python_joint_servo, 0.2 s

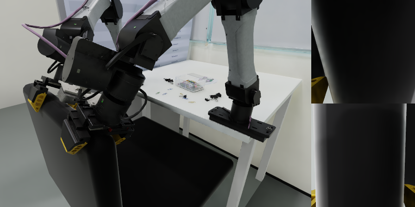R joints 169 112 78 -30 16 75, -441 -176 81, -37 35 -86, 93 6 -37, 72. L joints -145 122 92 -30 13 -61, -449 47 83, -53 -9 -84, -85 -1 53, 80. Camera -556 -500 330, 62 66 -43, 73 -69 0
right.servo_j([2.945, 1.952, 1.362, -0.521, 0.275, 1.313])
right.gripper.move(0.072)
left.servo_j([-2.538, 2.128, 1.610, -0.530, 0.233, -1.063])
left.gripper.move(0.080)

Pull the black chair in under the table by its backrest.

right.servo_j([2.937, 1.937, 1.349, -0.528, 0.285, 1.340])
right.gripper.move(0.032)
left.servo_j([-2.531, 2.106, 1.592, -0.535, 0.252, -1.016])
left.gripper.move(0.066)
